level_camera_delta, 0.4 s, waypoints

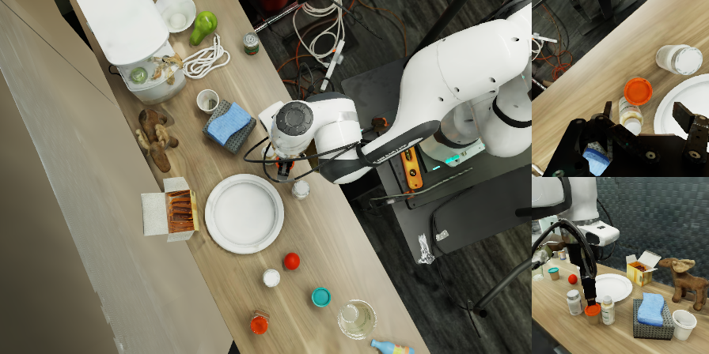R 51 1206 231, 0 100 -2, -20 -2 -98, 77. Camera 1321, 0 99 14, 100 0 0

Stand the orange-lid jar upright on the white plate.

R497565498502502501501
